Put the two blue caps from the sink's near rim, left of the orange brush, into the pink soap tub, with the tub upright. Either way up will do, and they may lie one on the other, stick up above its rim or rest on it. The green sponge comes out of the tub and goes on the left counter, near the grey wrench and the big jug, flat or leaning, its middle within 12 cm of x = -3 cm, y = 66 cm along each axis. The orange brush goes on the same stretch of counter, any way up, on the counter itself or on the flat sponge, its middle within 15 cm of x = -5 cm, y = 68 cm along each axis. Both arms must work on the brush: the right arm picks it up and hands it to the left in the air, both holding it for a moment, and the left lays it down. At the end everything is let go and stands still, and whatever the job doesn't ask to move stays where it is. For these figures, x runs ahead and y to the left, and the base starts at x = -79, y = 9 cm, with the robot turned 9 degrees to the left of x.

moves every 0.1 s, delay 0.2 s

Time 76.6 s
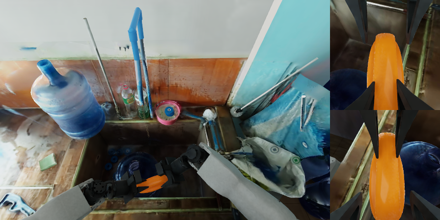C552 R487679299432569476466499594058e596640232 L473684295575561526534499406026e367601206 E500553

R532468512 L465501487500499501490
R532467513 L452503484499498501490
R525475509 L440503486499494501490
R519483506 L433504489499491502490
R509492503 L430506494499486502490
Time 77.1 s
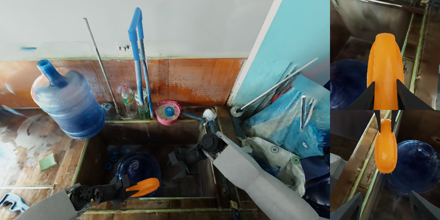C552 R500664305432569477467499594058e604637233 L458682291575559528536499407026e361590205 E500553

R504498500 L430507498499484502490
L432506503499480501490
L433505507499478501490
L433505509499478501490
L434505509499478502490
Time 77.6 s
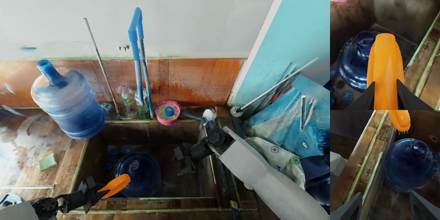C552 R503662306432570477467499594058e607635234 L425683293562560551564498423026e352569205 E500553

L433504511499477502490
L434503511500477501490
L434502512500477501490
L434503512500477501490
L434503512500478501490
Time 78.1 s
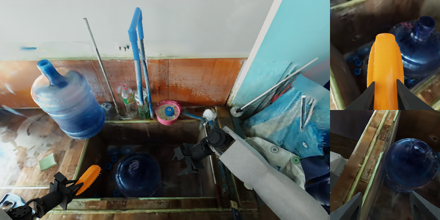C552 R503662306432570477467499594058e607635234 L393684299536561571590498456026e350559209 E500553

L434503512500477501490
L434503512500477501490
L435501513500477501490
L434501514501477501490
L435501514501477501490
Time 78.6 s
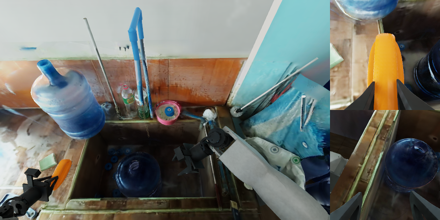C552 R503662306432570477467499594058e607635234 L361686304505562578600499495026e350557210 E500553

L435502514501476501490
L437503513501476500490
L436504513501476500490
L436505513501476500490e511542486
L442510513501478500490e515551487
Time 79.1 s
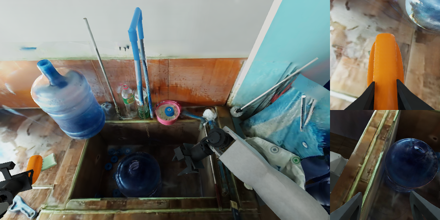C552 R503662306432570477467499594058e607635234 L329686311472562574594501535026e352565208 E500553

L451517507501480499490
L469518502500487499490
L485528502501492499490
L491535505501496500490
L493536505501496499490
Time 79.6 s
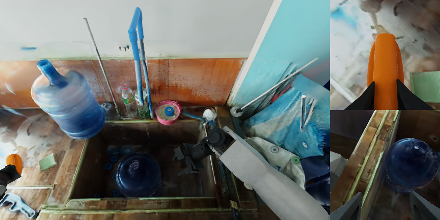C552 R503662306432570477467499594058e607635234 L308691315453561564581502558026e358584205 E500553

L501534503501498498490
L503524503
L501518503
L498509502500499500534
L498502503501499500534
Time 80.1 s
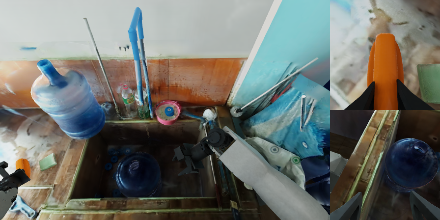C552 R503662306432570477467499594058e607635234 L308707314452562562580501560026e365598207 E500553

L499500501500499500525e503505499
L500501501500500500506
L500502500
L502505498
L503505498
